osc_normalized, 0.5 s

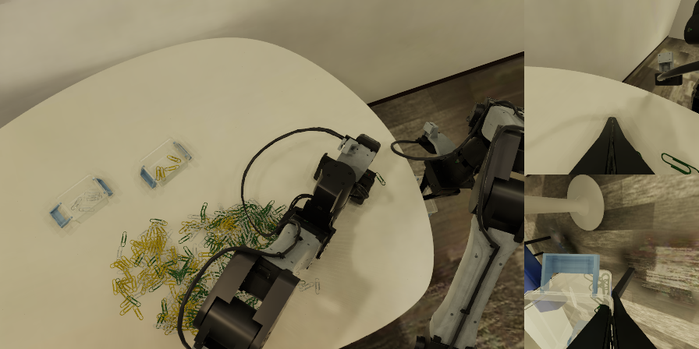R 307 -395 -68, -1 50 -87, -9 -86 -50, 2. L 403 -291 12, 58 -73 -36, -78 -62 -1, 0. Camera 16 50 1100, 35 -13 -93, -35 -94 0

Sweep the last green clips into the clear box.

[-0.002, 0.004, 0.000, 0.000, 0.000, 0.000, 1.00, -0.142, -0.161, -0.024, 0.026, -0.007, 0.116, 1.00]
